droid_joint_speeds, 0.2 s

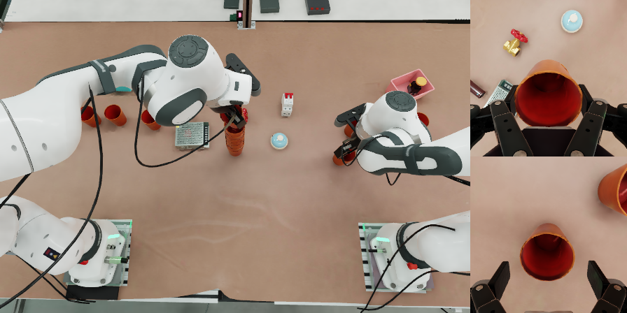R joints 18 -11 9 -164 4 152 -3, 313 -369 95, 0 1 -100, 44 -90 -1, 88. L joints -28 -5 -24 -123 -2 133 1, 348 50 317, 15 -21 -97, -81 -59 0, 69. Camera -39 29 1061, 32 2 -95, 1 -100 -1

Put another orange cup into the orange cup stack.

[-0.01, 0.00, 0.02, 0.00, 0.01, 0.00, 0.00, 0.00, -0.02, -0.01, 0.01, -0.01, 0.00, 0.00, 0.00, 0.68]
